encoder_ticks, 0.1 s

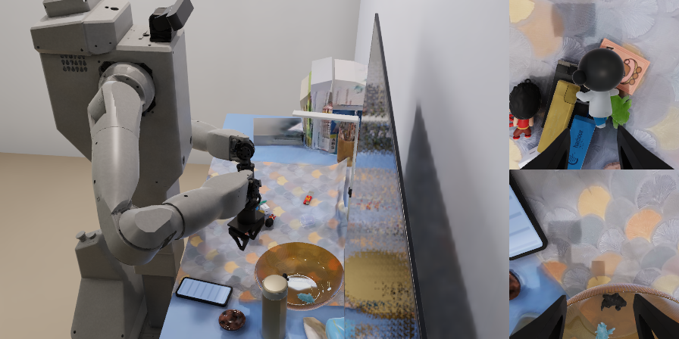R joints -51 -70 83 128 30 -1 75, 355 -237 138, 1 0 -100, 51 86 0, 55. L joints -5 25 -34 -122 -60 50 87, 329 20 67, 6 -31 -95, -99 -13 -2, 38. Camera 497 -1544 1304, -7 82 -56, 100 9 0
1465,1254,2987,3499,2384,2036,2903,55,1988,2327,1664,665,1367,2622,3033,38

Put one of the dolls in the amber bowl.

1465,1254,2987,3499,2384,2036,2903,56,1960,2283,1687,687,1331,2594,3035,39
